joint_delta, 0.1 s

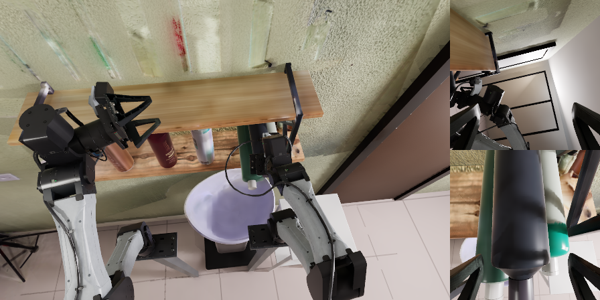R joints 10 45 34 -42 8 8, 232 -213 128, 62 -3 -78, -3 -100 2, 90. L joints 9 49 73 -21 75 -79, 190 98 475, 41 -91 1, -21 -8 97, 97. Camera -159 -43 884, 51 -3 -86, -9 -100 -2

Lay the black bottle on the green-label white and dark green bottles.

R545444562398532534509 L500500500500500500501
